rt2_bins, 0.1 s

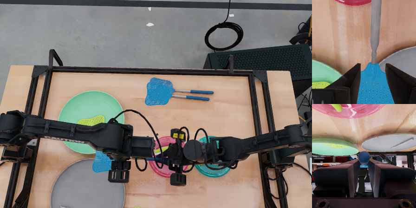R -23 -44 119, 0 83 -56, -100 1 1, 12. L -21 76 126, 0 -3 -100, -100 2 0, 29. Camera -189 -28 1021, 37 0 -93, 2 -100 1

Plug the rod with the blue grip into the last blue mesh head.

0 128 129 128 128 128 128 255 128 127 129 127 128 127 181
